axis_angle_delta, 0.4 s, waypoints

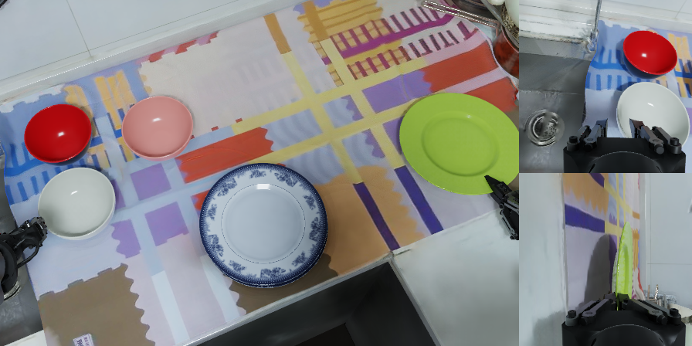R 377 -533 51, 94 0 -33, 33 -1 94, 4. L 585 230 90, 57 -17 -80, 0 -98 21, 34. Camera 132 12 1004, 39 -16 -90, -39 -92 0

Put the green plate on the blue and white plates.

right position: 0.1 0.0 1.7; rotation: -0.05 -1.00 -0.02 2.1; gripper: 0.0
left position: 0.0 0.0 0.0; gripper: 3.4
